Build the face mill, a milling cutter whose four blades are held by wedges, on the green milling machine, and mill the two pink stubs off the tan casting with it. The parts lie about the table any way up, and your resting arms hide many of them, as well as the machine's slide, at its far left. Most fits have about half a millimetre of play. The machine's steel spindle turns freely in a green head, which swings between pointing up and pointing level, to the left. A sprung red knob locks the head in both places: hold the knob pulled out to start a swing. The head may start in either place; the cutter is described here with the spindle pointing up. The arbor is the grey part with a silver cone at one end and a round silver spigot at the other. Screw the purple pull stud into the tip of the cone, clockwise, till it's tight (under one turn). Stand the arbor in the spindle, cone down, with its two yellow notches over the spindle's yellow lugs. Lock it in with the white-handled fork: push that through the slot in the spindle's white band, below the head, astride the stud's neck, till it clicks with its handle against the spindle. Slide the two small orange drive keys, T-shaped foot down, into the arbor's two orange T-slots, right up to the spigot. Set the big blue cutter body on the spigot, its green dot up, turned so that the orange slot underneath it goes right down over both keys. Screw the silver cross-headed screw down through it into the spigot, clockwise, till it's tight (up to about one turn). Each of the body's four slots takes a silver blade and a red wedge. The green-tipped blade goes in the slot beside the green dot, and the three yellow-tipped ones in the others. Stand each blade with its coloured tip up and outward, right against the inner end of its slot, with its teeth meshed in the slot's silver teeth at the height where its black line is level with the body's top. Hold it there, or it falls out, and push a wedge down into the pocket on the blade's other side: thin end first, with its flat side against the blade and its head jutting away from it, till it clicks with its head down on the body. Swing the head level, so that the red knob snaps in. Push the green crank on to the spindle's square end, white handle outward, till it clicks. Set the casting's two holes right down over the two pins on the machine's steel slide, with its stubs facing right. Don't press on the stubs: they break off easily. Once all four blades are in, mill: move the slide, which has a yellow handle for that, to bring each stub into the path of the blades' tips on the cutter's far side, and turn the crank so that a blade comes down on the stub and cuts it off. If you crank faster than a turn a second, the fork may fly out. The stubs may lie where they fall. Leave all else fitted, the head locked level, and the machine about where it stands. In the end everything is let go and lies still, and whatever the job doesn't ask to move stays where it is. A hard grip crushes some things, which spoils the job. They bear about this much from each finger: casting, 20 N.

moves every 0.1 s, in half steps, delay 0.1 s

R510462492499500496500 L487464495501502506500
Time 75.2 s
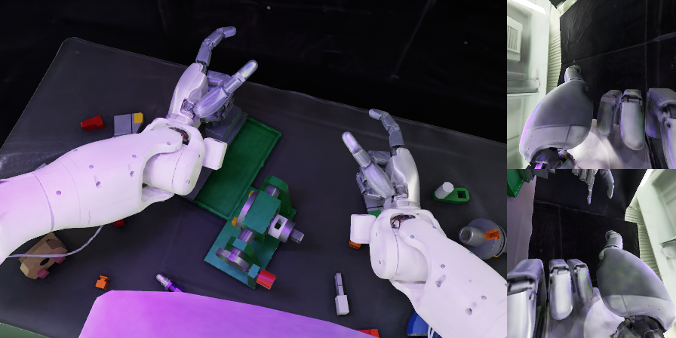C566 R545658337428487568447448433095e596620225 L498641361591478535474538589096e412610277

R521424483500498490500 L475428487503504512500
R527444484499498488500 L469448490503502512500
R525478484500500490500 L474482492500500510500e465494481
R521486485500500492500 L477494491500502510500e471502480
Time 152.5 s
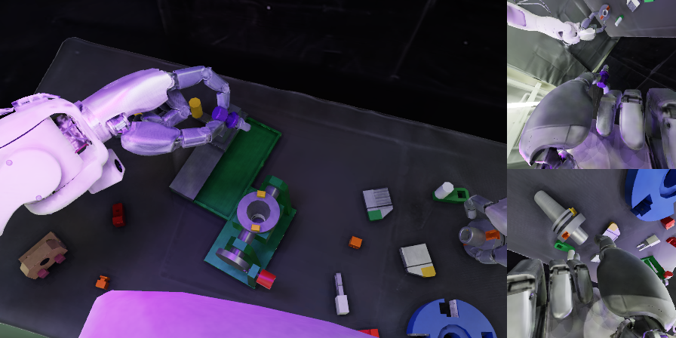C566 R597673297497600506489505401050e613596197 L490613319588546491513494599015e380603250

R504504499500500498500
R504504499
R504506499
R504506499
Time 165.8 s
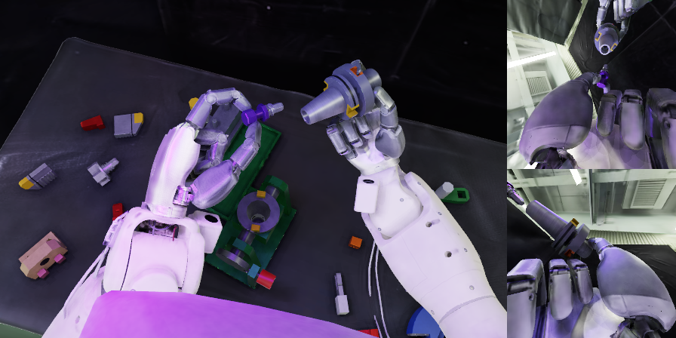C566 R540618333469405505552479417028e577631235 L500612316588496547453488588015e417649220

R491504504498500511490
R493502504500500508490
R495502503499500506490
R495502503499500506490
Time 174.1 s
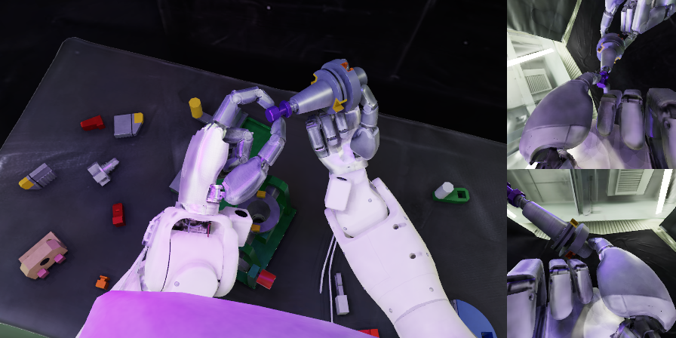C566 R537621336489401511554485417028e565638234 L508615319586492551449488585014e426651222

R493500497 L500502498
R493498497
R493498497
R496500499
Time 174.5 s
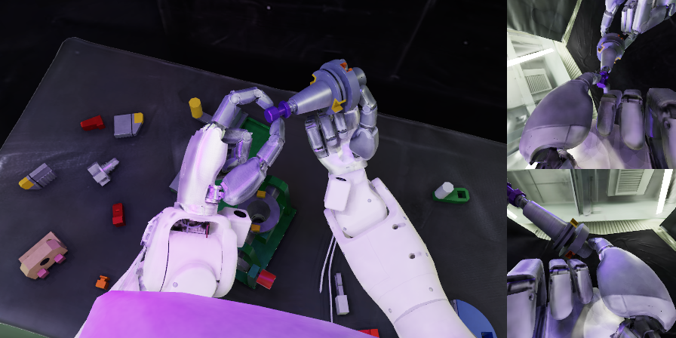C566 R536621336489401510555485418028e566638234 L507615319586492551449488585014e426651222

R496500499
R495500497
R495500497
R494500499493496495490 L502504500510502506490
R494500499483494489490 L502504500521504512490
R496500499479494486490 L502504500524504515490
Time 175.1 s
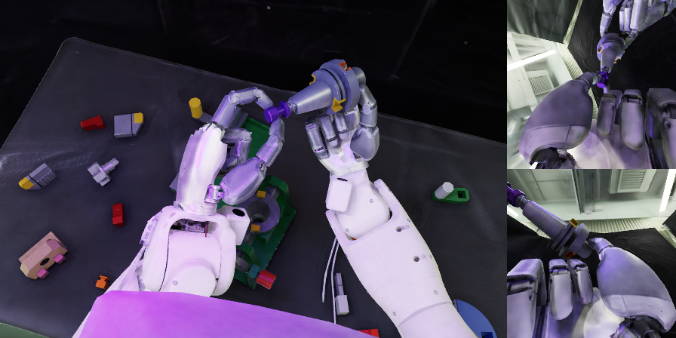C566 R536621336487402514555481419028e568638233 L507615319586491550449482584014e425651223

R495500497479494486490 L502504500522504516490
R495500497480496486490 L502502500521506514490
R498502498480494486490 L504502499521506514490
R496502499480494486490 L504502499522506516490
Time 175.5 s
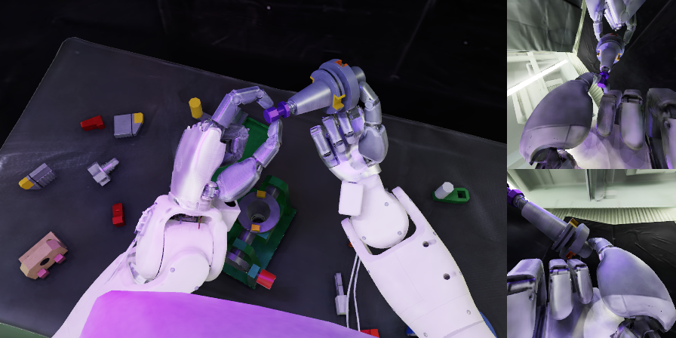C566 R536620336477407529555463425028e578637227 L507616319589492546455463581014e421650226

R495500497480494486490 L502502500524506515490
R495500497488496492490 L502502498514502509490
R495500497
R495502497
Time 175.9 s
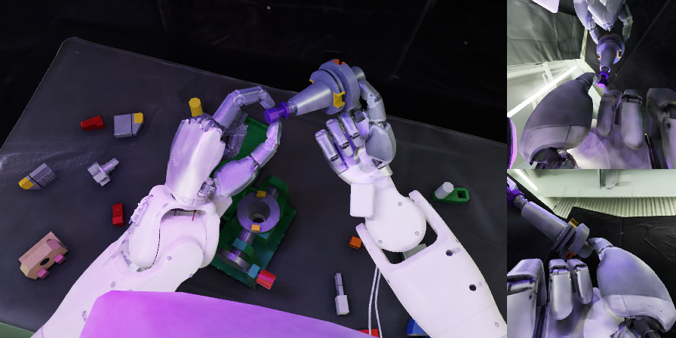C566 R536620336470413539554451431028e584635223 L507616319590494543460449576014e418649230

R496500499 L504502499
R496500499
R495500497
R495500497
R496500499
R494500499492496494490 L502502500510504506490
R494500499483494489490 L502502500519506512490
R495500497481494488490 L502502500522506516490
R495500497480494486490 L502502500522504516490
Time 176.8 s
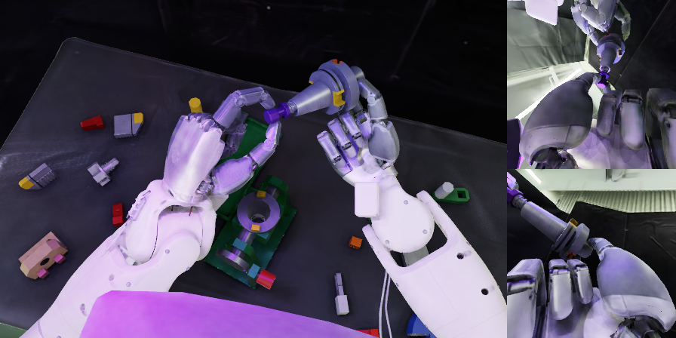C566 R536620337466418546552443437028e587633222 L507616319591495540465440572014e417648232

R495500497479494486490 L502502500523504513490
R495500497479494488490 L502502500523506513490
R495500497481494488490 L502502500522506516490
R496498499481494488490 L502502500522504516490
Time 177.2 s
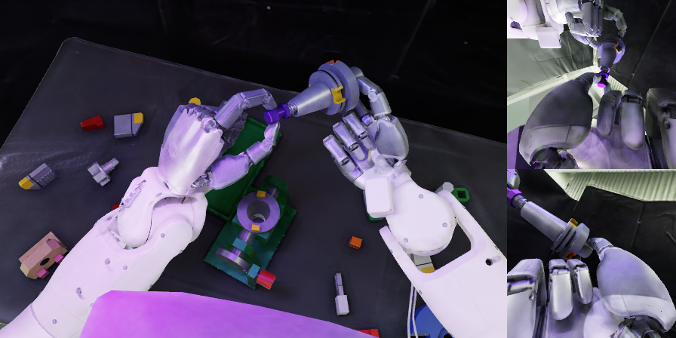C566 R536620336457430557548429449028e593628219 L507616319593498536474425561014e415646236

R496498499488496492490 L502502500512502510490
R495498497
R495500497
R495500497
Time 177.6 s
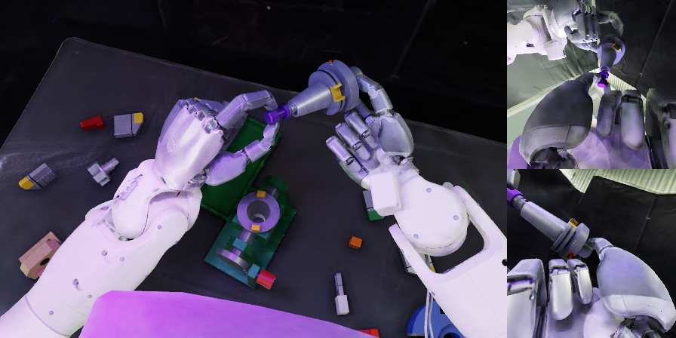C566 R536620337453436561545423454028e595626219 L507616319594500535479420556014e413645238

R495500497
R496500499
R496500499
R495500497
R495500497493496495490 L502502500510502506490
R496500499483494489490 L500502500521504512490
R496498499479494488490 L500500500523506513490
R500500498479496488490 L500500502523504513490
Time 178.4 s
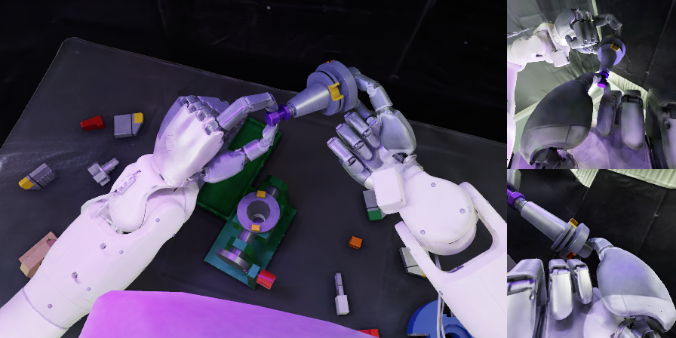C566 R536620336449442564543419460028e596624219 L507617319594501534483415550014e413644240

R500500498481496488490 L500502502524504515490
R500498500481496488490 L500500500521504514490e479474533
R500498502479496488490 L500500500521504514490e475470536
R500498502479496488490 L498502502524504515490
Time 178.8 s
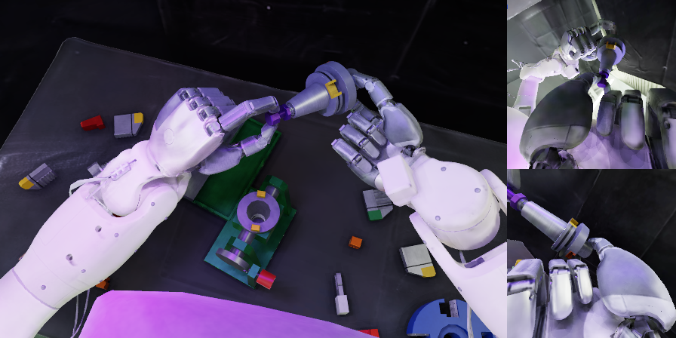C566 R535620336442460571535409477028e599619220 L507617320595506531495406533014e410640246

R500498500490498494490 L500500500514504509490
hold
hold
hold
